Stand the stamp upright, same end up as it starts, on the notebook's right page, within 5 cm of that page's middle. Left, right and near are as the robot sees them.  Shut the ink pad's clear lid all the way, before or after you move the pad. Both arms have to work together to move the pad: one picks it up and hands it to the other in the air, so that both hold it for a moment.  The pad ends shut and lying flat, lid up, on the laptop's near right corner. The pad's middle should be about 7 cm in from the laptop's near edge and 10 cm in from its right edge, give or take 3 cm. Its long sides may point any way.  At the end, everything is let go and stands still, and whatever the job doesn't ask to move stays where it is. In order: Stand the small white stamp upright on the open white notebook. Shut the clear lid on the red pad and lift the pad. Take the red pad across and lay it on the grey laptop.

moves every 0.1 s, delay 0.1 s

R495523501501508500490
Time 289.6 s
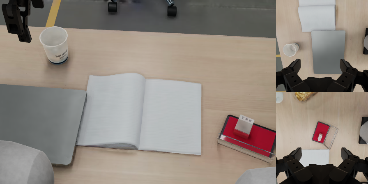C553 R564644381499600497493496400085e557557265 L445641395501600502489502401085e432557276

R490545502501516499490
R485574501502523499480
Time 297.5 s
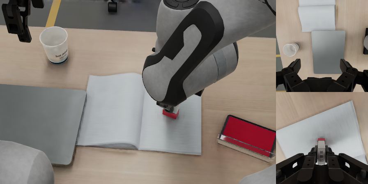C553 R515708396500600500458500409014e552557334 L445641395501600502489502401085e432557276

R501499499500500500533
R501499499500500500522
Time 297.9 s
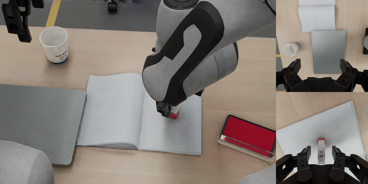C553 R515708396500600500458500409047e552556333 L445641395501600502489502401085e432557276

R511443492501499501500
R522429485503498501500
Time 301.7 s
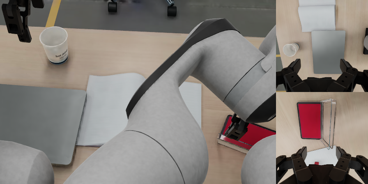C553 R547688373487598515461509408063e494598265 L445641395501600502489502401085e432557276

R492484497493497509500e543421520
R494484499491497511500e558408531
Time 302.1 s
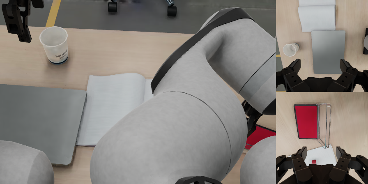C553 R550685369480598508462499408063e507578269 L445641395501600502489502401085e432557276

R514498511490499513500e589414566
R522505514489500511500e592428574
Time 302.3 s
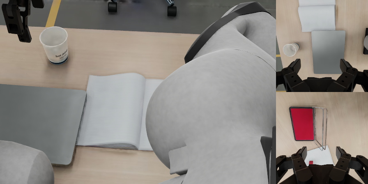C553 R553685367475597502462492408063e518566275 L445641395501600502489502401085e432557276

R529512514489501509500e590444577
R533517514490502507500e584460576
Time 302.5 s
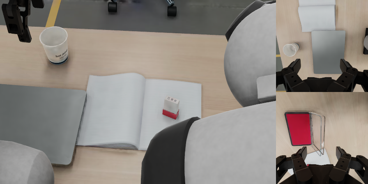C553 R559690364469595495463483409063e534555287 L445641395501600502489502401085e432557276

R533519514492502505500e573474568
R529516515493502503500e558485556
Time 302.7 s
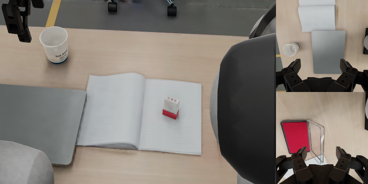C553 R563693362466594491462478410063e542552294 L445641395501600502489502401085e432557276

R522508518496501501500e540493539
R514498523e522497522
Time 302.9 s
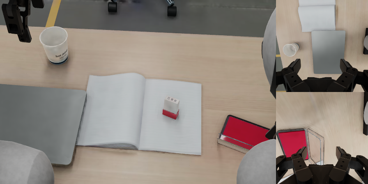C553 R566698360464592487462472412063e550550301 L445641395501600502489502401085e432557276

R510491527
R508486528503499497500
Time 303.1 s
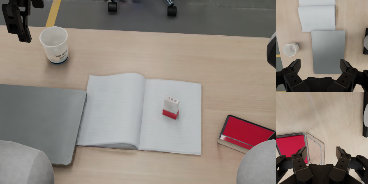C553 R566699360462591485462470412063e553549304 L445641395501600502489502401085e432557276

R508484527503500497500
R509484527503500497500
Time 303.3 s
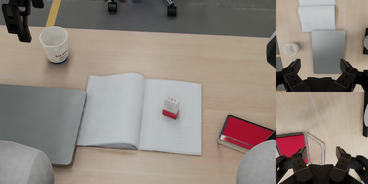C553 R566699360462591485463470412063e554549304 L445641395501600502489502401085e432557276

R510484526503500497500
R508486523503500498500
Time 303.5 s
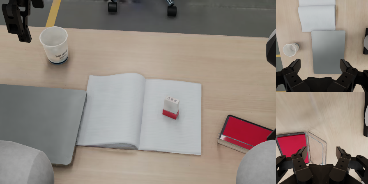C553 R567698363464592486462472412063e554549304 L445641395501600502489502401085e432557276

R505489514
R501494505
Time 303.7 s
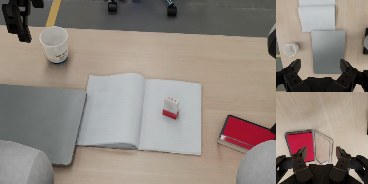C553 R568696367465593488462474411063e554549304 L445641395501600502489502401085e432557276

R499497498
R499499496
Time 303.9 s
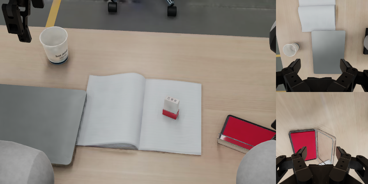C553 R568696367464593488462474411063e554549304 L445641395501600502489502401085e432557276

R499499496
R500499497
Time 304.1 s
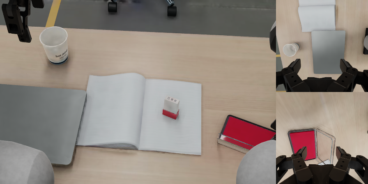C553 R568696367464593487462473411063e554549304 L445641395501600502489502401085e432557276

R500500498
R500500498
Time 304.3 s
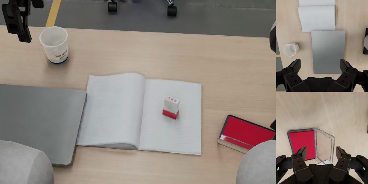C553 R568695367464593488462474411063e554549304 L445641395501600502489502401085e432557276

R500500498
R500500497
R500501497
R500501498
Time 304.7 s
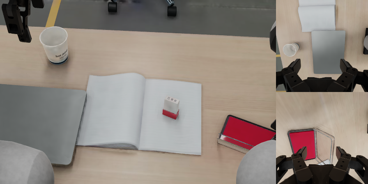C553 R568695366464593488462474411063e553549304 L445641395501600502489502401085e432557276

hold
hold
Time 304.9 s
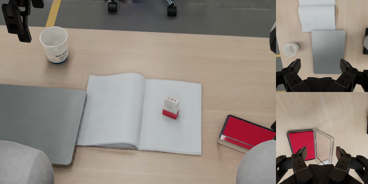C553 R568695366465593487462473411063e553549303 L445641395501600502489502401085e432557276

hold
hold
R497508500501500500522
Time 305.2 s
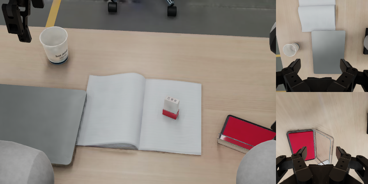C553 R568695366465593487462473411064e553549303 L445641395501600502489502401085e432557276

R494516499501500500522
R491525498501500500521
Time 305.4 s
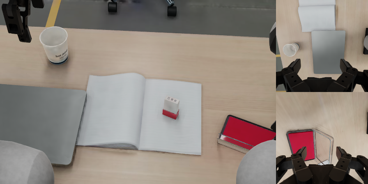C553 R568696366466593488462474411081e553549303 L445641395501600502489502401085e432557276

R488532498500500500507
R487533499
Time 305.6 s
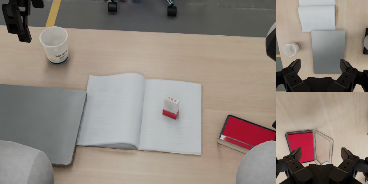C553 R567698365467594488461475411085e554549305 L445641395501600502489502401085e432557276

R487532501
R490524503500500503500
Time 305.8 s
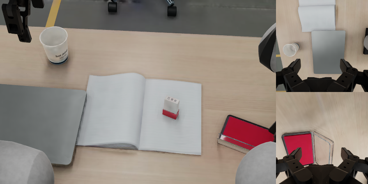C553 R566702364467594487461475411084e556550308 L445641395501600502489502401085e432557276

R493517505501500503500
R497508510501500503483
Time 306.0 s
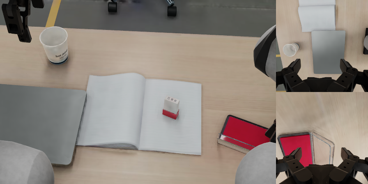C553 R565704363467593487461474412084e557550311 L445641395501600502489502401085e432557276

R499502515501500503483
R501498519502500503470
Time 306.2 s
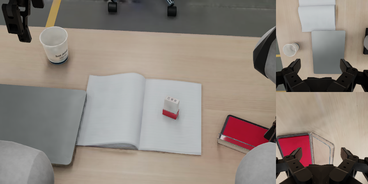C553 R565705364467593487461474412068e558550311 L445641395501600502489502401085e432557276

R502495521501500503484
R503494521501500503472
